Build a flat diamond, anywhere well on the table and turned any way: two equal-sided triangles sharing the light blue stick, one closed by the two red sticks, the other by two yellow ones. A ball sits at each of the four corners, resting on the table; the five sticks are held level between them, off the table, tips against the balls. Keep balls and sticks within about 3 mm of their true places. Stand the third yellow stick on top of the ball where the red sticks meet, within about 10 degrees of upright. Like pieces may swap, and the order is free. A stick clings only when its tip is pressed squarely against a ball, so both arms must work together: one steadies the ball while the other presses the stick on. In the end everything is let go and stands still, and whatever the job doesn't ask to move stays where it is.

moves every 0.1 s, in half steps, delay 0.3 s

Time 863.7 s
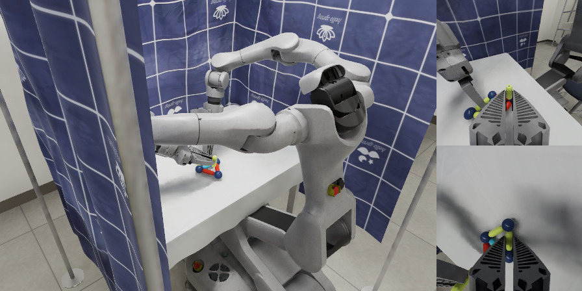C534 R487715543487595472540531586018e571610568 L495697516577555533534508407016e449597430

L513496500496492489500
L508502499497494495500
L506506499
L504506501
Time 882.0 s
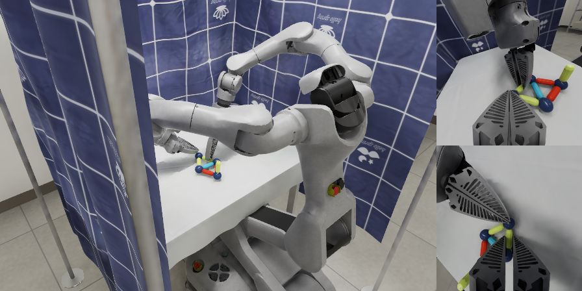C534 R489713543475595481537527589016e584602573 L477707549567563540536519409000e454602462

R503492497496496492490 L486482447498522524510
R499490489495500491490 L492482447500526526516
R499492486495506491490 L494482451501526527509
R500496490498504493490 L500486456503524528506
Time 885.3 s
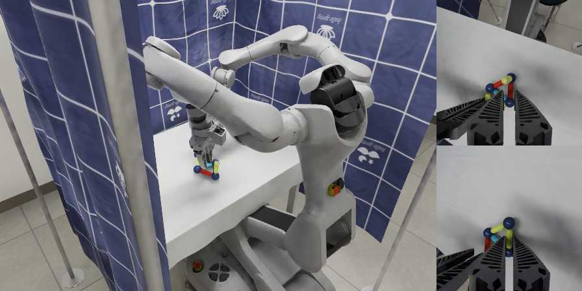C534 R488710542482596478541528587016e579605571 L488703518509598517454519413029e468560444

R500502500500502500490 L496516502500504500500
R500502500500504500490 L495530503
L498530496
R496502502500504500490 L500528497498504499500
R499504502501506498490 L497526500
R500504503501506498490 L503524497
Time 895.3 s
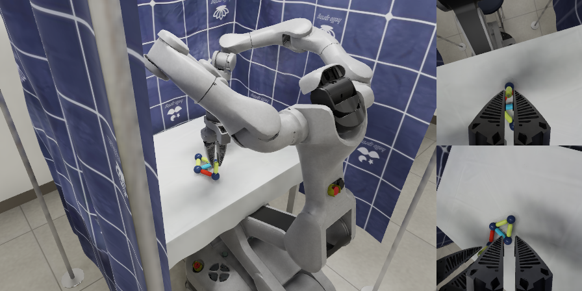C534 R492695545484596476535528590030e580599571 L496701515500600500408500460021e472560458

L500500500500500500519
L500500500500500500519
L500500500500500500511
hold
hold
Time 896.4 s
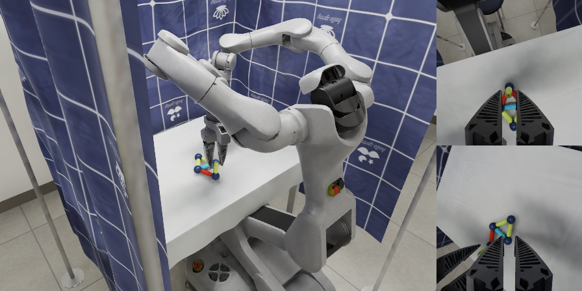C534 R492695545484596476535528590030e580599571 L496700514500600499408500461039e473559457

L479428491503498500511
L478448489503498500511e493490452
L486474491501498498507e490500474
L498490499
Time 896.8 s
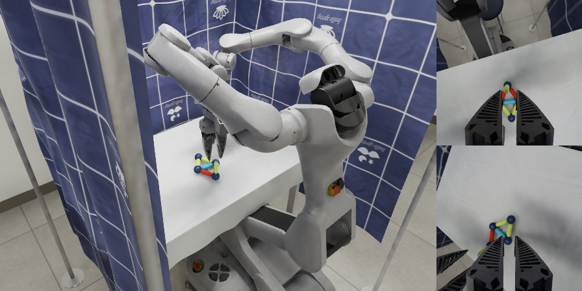C534 R492695545484596476535528590030e580599571 L494687513500600500408500461043e474555451

L502496501
hold
hold
hold
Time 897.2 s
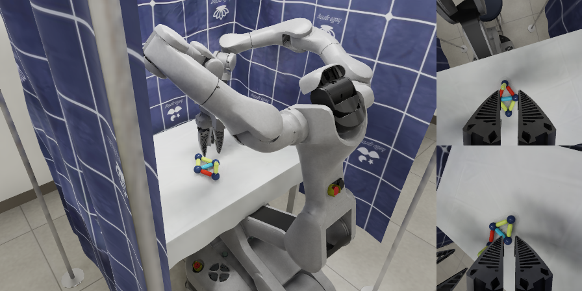C534 R492695545484596476535528590030e580599571 L492684511500600500408500461049e473554446

hold
hold
hold
hold
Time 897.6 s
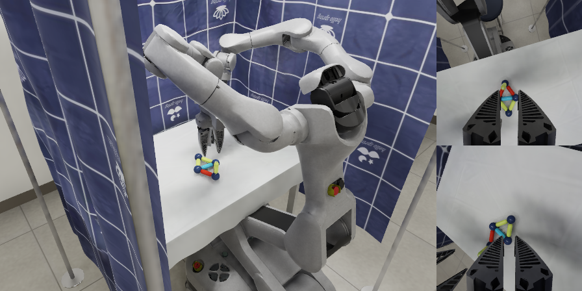C534 R492695545484596476535528590030e580599571 L492683512500600500408500461049e473554446

hold
hold
hold
hold
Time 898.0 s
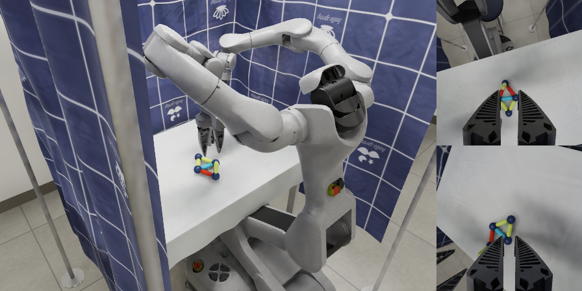C534 R492695545484596476535528590030e580599571 L492683512501600500408501460049e473554446

hold
hold
hold
hold
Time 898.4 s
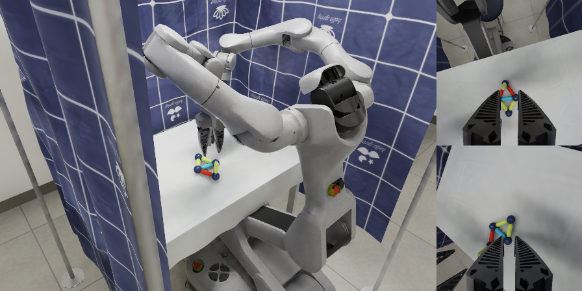C534 R492695545484596476535528590030e580599571 L492683512501600500408501460049e473554446

done
